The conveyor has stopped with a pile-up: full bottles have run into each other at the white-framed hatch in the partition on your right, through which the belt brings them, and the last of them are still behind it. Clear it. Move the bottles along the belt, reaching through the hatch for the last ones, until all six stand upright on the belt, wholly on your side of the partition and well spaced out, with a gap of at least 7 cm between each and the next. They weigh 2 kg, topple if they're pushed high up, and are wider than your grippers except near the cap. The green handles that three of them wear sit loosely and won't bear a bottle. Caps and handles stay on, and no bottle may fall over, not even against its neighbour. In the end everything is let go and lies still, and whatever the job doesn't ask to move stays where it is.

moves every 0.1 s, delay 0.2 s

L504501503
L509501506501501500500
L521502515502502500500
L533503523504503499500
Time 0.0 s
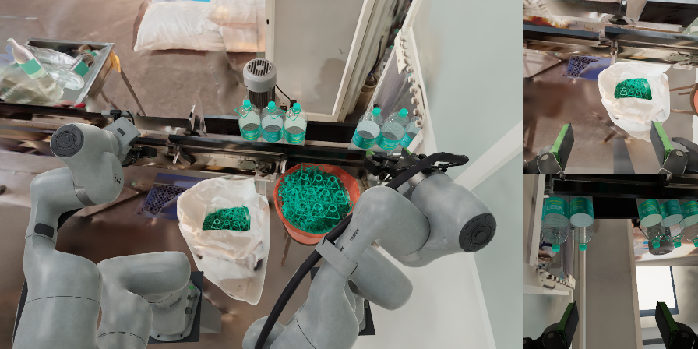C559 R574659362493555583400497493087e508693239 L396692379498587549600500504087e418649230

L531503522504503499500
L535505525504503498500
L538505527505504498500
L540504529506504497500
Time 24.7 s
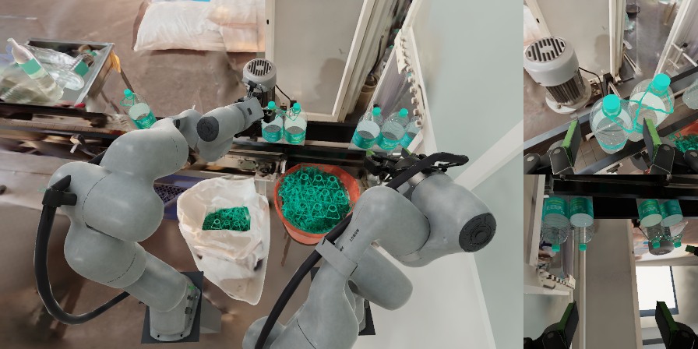C559 R574659362493555583400497493087e508693239 L496702440544553573586498450065e422626311

L530528548502501500483
L527524543
L524519537
L518512527502500499495
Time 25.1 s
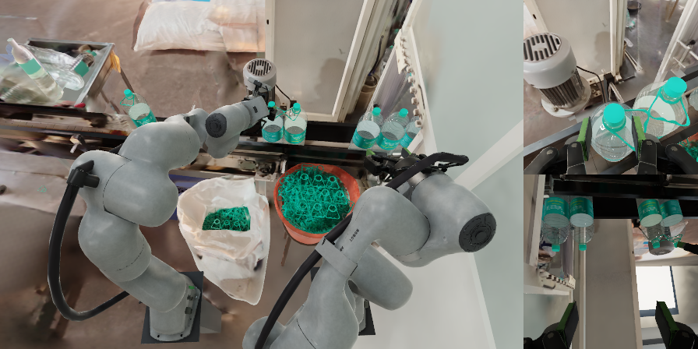C559 R574659362493555583400497493087e508693239 L500708447543554572586498449049e426629318

L514506520502500499495
L510503515502500500460
L508502512502500500460
L508502511501500500460
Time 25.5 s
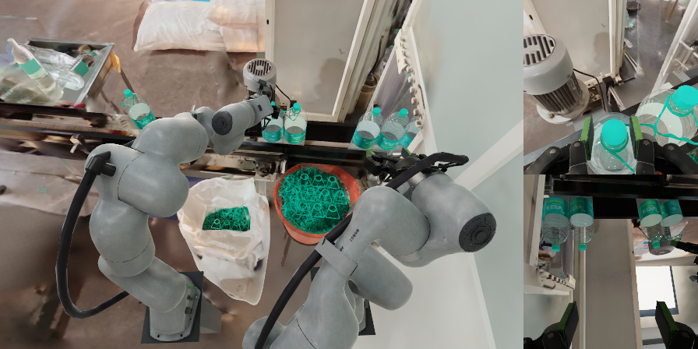C559 R574659362493555583400497493087e508693239 L503711452544553572586499449044e429632324

L507503511501500500471
L505502511501499500473
L504502510501499500473
L500489503501500500473
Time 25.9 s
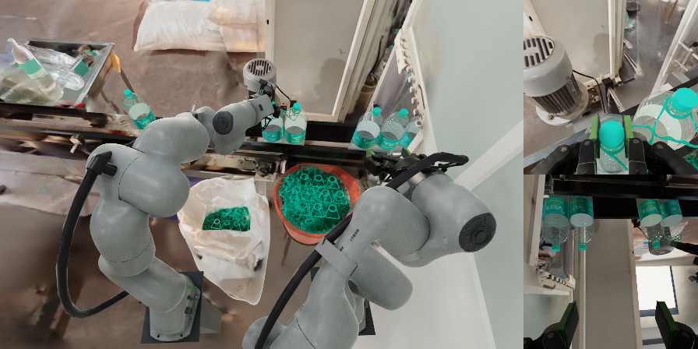C559 R574659362493555583400497493087e508693239 L504711453544553573586499449028e430632324

L497475497
L496476496
L496476496
L497476496
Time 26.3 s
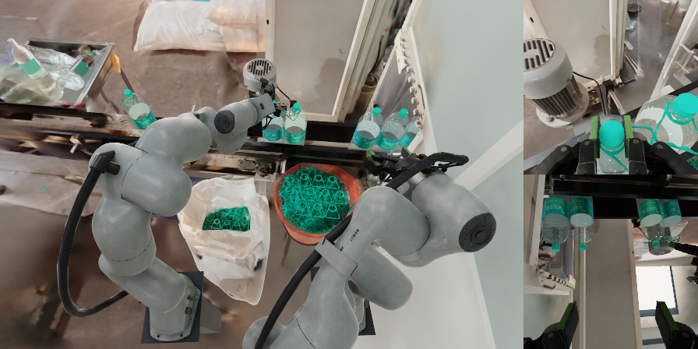C559 R574659362493555583400497493087e508693239 L504711454543553573586499449028e430632325

L497476496
L498476496
L498476497
L498475498
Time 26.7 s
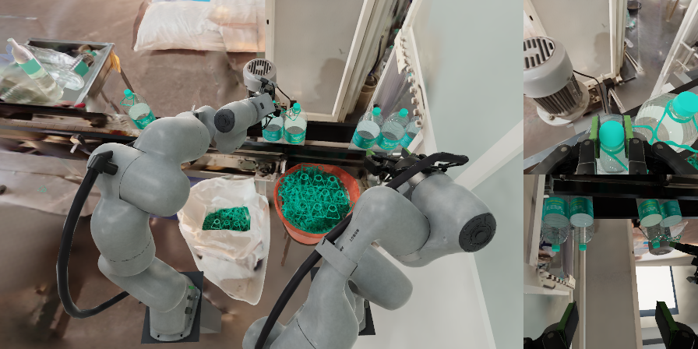C559 R574659362493555583400497493087e508693239 L504711453543554572586499449028e430632324

L499475499503500498490
L500476499503500497490
L501479499503500497490
L503484499503500497490
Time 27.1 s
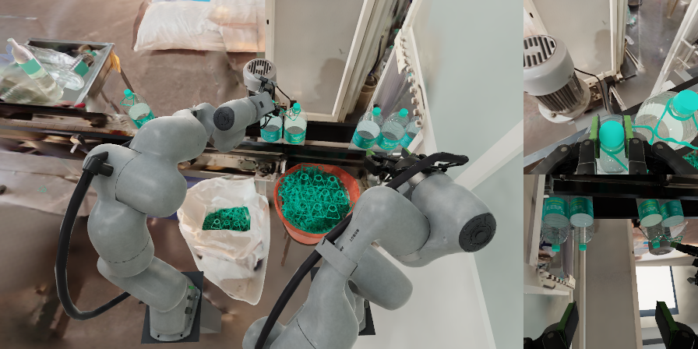C559 R574659362493555583400497493087e508693239 L503709453542555572586500449028e428631323

L504491499
L504497499
L503502500
L502504501
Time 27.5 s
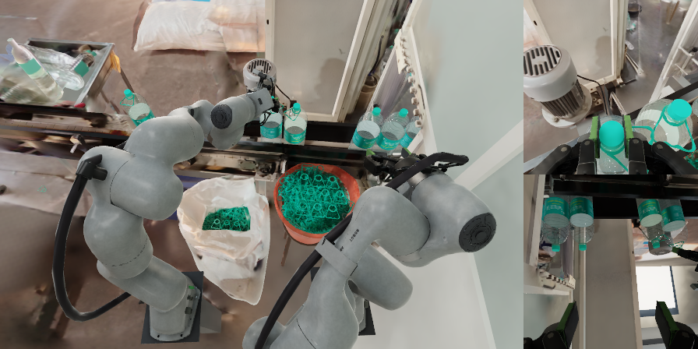C559 R574659362493555583400497493087e508693239 L503704453543553573586499449028e427630321

L501503502
L500501504
L500501504
L501501504
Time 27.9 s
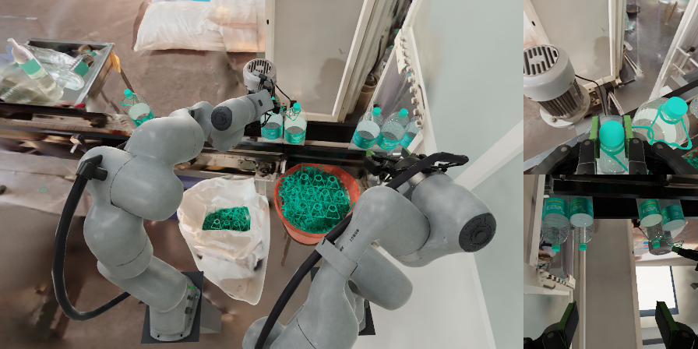C559 R574659362493555583400497493087e508693239 L503705452544553573586499449028e427630321

L502501504
L498501505
L494500506
L481499510500499501490
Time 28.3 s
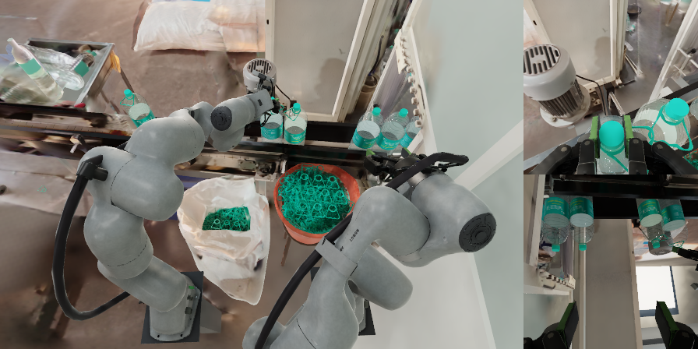C559 R574659362493555583400497493087e508693239 L503705452544552573586498450028e427630321

L469499512500497501490
L458499513500495501490
L451498512501493501490
L453498507500493501490
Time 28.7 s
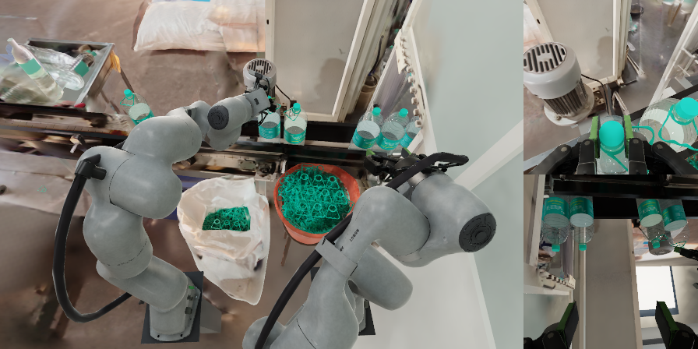C559 R574659362493555583400497493087e508693239 L497705455541553574588498452028e426630322

L452499502500493501490
L451498499499493501490
L451496497499493500490
L450494497500493500490
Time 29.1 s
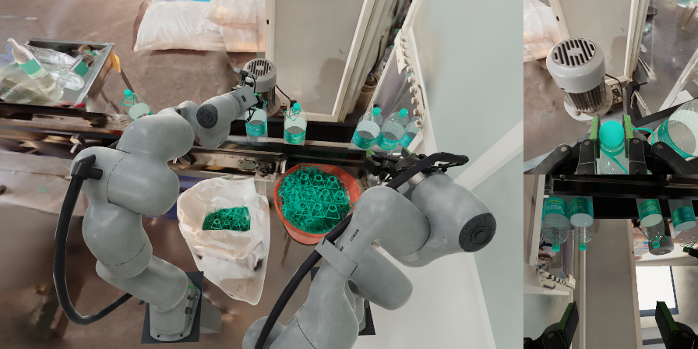C559 R574659362493555583400497493087e508693239 L483706459536552577591498459028e424630322

L448494497500493500490
L448494496500493501490
L447495497499492502490
L446494497499492502490
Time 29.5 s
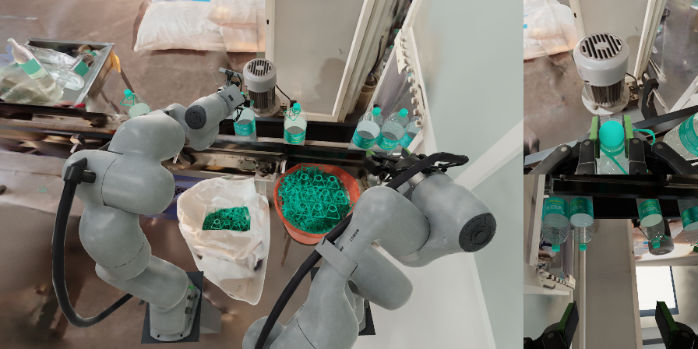C559 R574659362493555583400497493087e508693239 L470707461530552580594498466028e421629321

L448494497500493503490
L448494497500493503490
L448493497500493503490
L451493496500494503490
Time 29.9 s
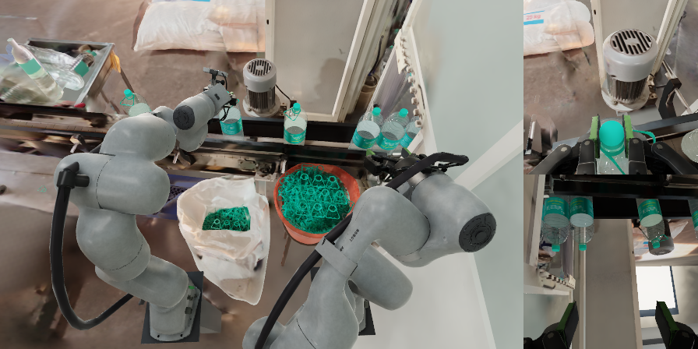C559 R574659362493555583400497493087e508693239 L455707463523553582597498474028e419628319

L449493496500494503490
L448493497500494502490
L450492497500494502490
L450492497500494501490
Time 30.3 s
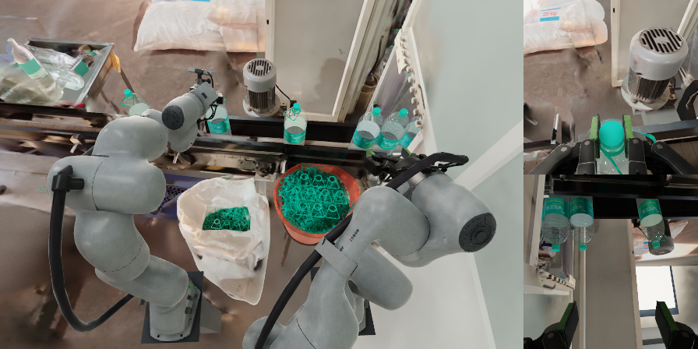C559 R574659362493555583400497493087e508693239 L441707464516553583598499482028e417628319

L451492496500494501490
L452492496500494501490
L452492497500494501490
L452492497500494501490
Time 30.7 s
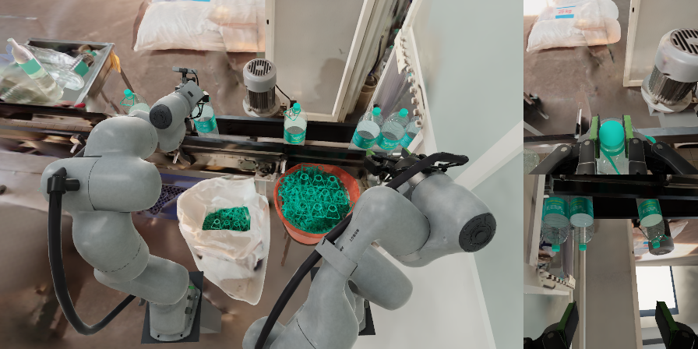C559 R574659362493555583400497493087e508693239 L426707466509553584600499490028e414628319

L455492498500495500490
L458492500500495500490
L459492504501495500490
L468493507502496501490
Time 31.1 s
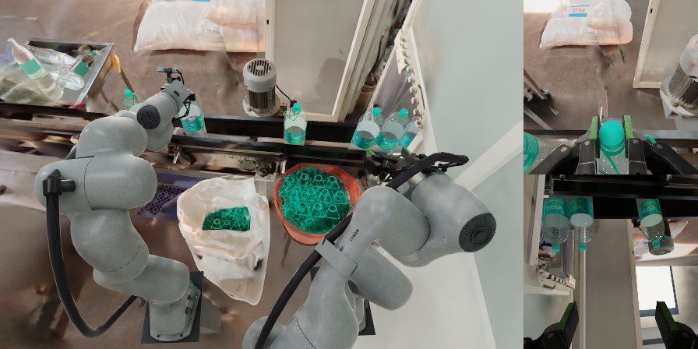C559 R574659362493555583400497493087e508693239 L412707465504553585600498497028e412628319

L477495510502497501490
L486502510
L493510511502500501490
L498515511
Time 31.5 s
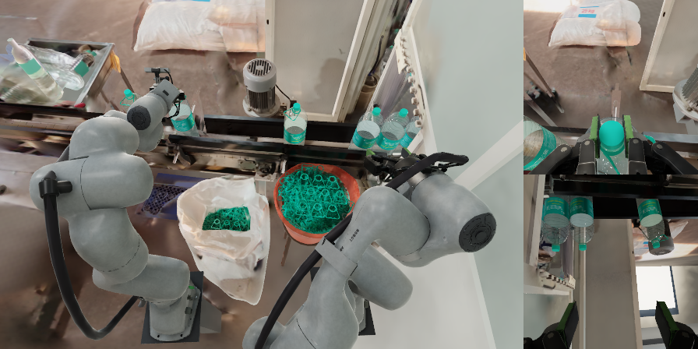C559 R574659362493555583400497493087e508693239 L403707466500552586600498501028e410628319

L501518510
L503517505
L503512502
L503509499
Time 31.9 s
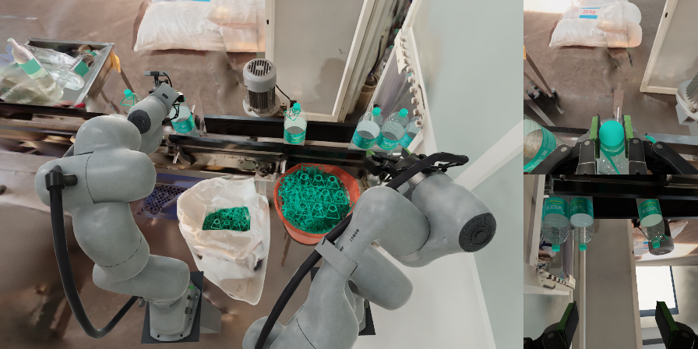C559 R574659362493555583400497493087e508693239 L403711467501550586600497501028e411629323

L502510496
L503512494
L503514492
L504516491498500502490
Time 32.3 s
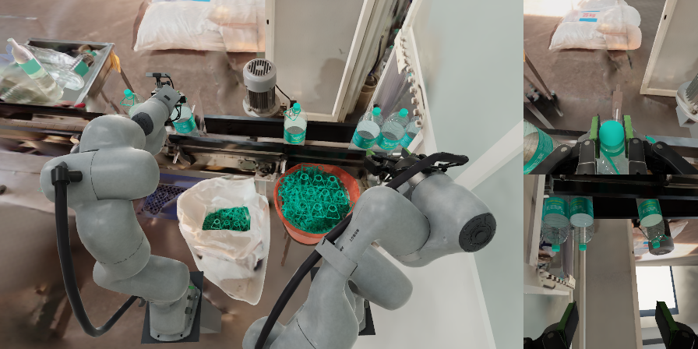C559 R574659362493555583400497493087e508693239 L404711467500549587600497501028e412630324

L504517490497500502490
L504517491497501502490e498500499
L503517491496501502490e497500499
L502517492496501501490
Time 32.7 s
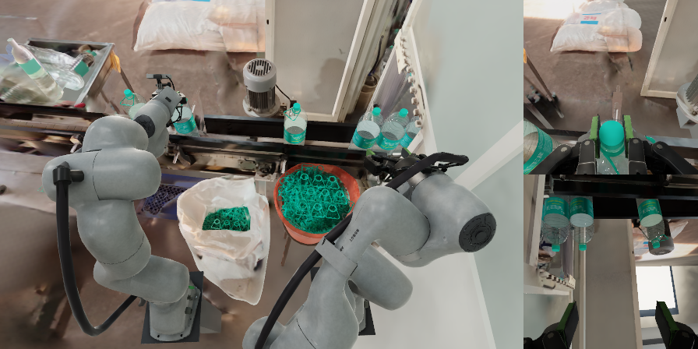C559 R574659362493555583400497493087e508693239 L405711467499547588600498502028e413630324

L501517491495501501490
L501517491495501501490
L502517491495501501490
L502517491495501501490
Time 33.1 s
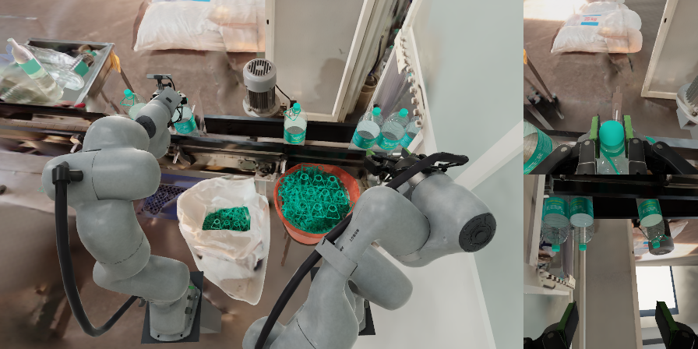C559 R574659362493555583400497493087e508693239 L405711467499547588600498502028e412630324

L501517491495501501490
L501517492495500501490
L500517493495500501490
L500516495496500501490
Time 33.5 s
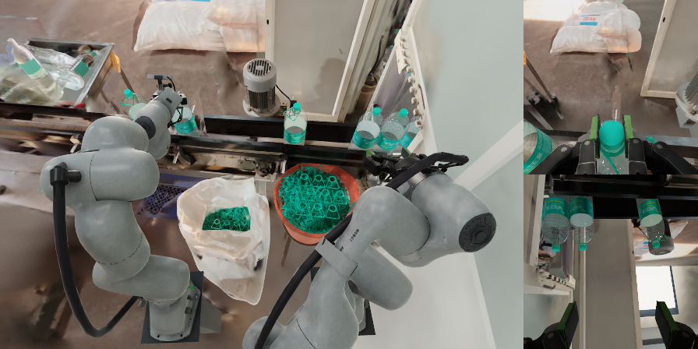C559 R574659362493555583400497493087e508693239 L405712466500547588600498501028e412630324

L499516496496500500490
L499516498496499500490
L499516498496499500490
L499516498496500500490
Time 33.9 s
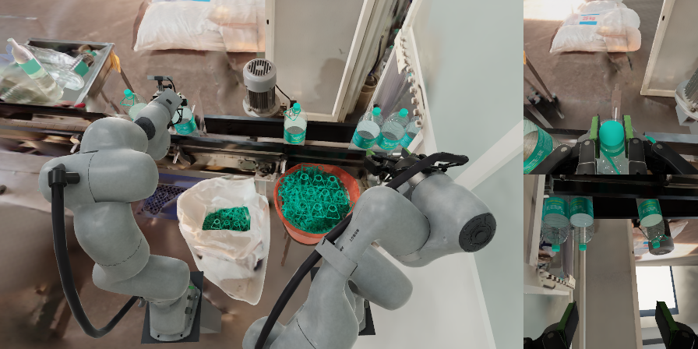C559 R574659362493555583400497493087e508693239 L405712465500547588600499500028e412629323

L500515498496500500490
L500515498496500500490
R501499503 L500511499497500500540
R502499507501501500500 L500507499499500500540
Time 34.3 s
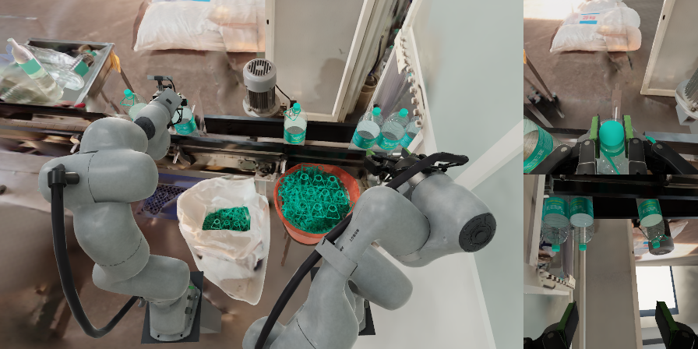C559 R574659362493555583400497493087e508693239 L405712465500548588600499501028e412629323

R504497517502504499500 L500504499500500500540
R507496528503506499500 L500498500502500500540
R509497540503508499500 L500496496502500500540
R512498547503510500500e489472519 L500495491502500500529
